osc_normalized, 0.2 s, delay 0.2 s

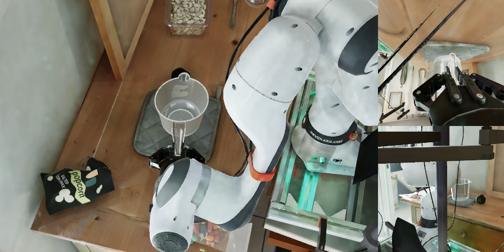R 353 198 73, 22 -83 -51, 96 26 0, 18. Camera 172 698 1122, 14 -47 -87, -96 -29 0

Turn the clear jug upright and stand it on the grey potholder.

[0.000, 0.000, 0.000, 0.000, 0.000, 0.000, 0.99]
